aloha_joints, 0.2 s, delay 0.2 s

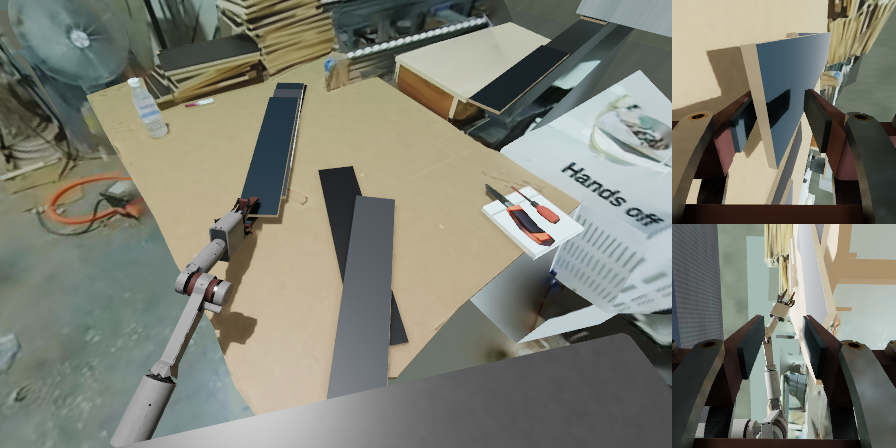R joints 47 -68 -138 -90 34 -60 49, 116 -123 74, 95 32 0, 0 -1 -100, 35. L joints -89 -102 120 -97 21 34 -100, 722 90 43, 86 -36 -37, 34 -15 93, 41. Torso joints 542. Base. Head -12 52. Camera 113 -11 696, 61 -13 -78, -20 -98 0
[-1.550, -1.784, 2.099, -1.689, 0.358, 0.593, -1.738, 0.52, 0.812, -1.185, -2.410, -1.576, 0.587, -1.048, 0.855, 0.45, 0.542, 0.000, 0.000, 0.000, -0.210, 0.907]

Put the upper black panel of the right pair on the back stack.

[-1.506, -1.741, 2.134, -1.757, 0.381, 0.602, -1.786, 0.52, 0.812, -1.185, -2.410, -1.576, 0.587, -1.048, 0.855, 0.46, 0.542, 0.000, 0.000, 0.001, -0.207, 0.905]
